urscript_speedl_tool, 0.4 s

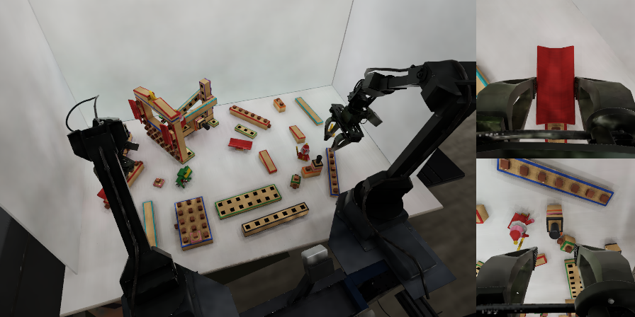R 301 667 631, -26 96 -6, 18 -1 -98, 43. L -428 757 527, -19 87 -45, -93 -2 36, 43. Camera 828, -1 76 65, 100 1 0

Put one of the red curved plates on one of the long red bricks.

speedl(in_tool([0.000, 0.000, 0.000, 0.00, 0.00, 0.00]), a=5) # right
rq_move(92) # right
speedl(in_tool([-0.017, -0.002, -0.009, 0.00, 0.00, 0.00]), a=5) # left
rq_move(255) # left
